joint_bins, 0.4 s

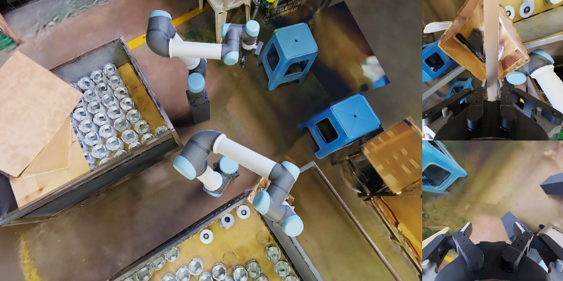R joints -205 -116 117 -90 -91 18, -329 -282 488, 2 1 -100, 68 73 2, 85. L joints -54 -70 -90 -127 110 40, -104 519 644, -11 -43 -90, 99 -14 -6, 22. Camera 173 447 1809, -9 -23 -97, -93 36 0

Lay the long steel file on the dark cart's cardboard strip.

128 128 128 128 128 128 255 45 120 133 129 125 125 0
